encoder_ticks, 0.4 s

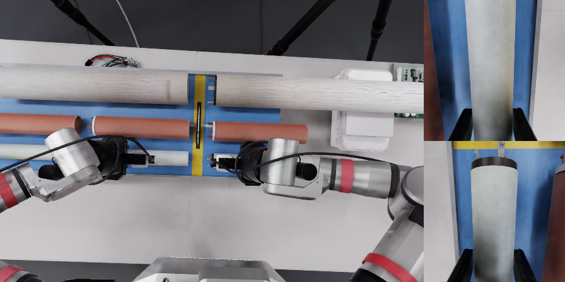R joints -73 -59 84 -120 118 -60 84, 240 -100 168, -3 19 -98, 100 1 -3, 42. L joints -48 81 -64 -120 -110 -53 -54, 239 252 167, -3 -19 -98, -100 -1 4, 42. Camera 309 23 1095, -1 -2 -100, 5 -100 2
1219,1377,3004,679,3387,1370,3002,42,1505,2967,1322,682,795,1445,1437,42

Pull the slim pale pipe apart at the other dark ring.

1221,1381,3005,684,3389,1371,3002,60,1508,2963,1319,684,787,1447,1434,60
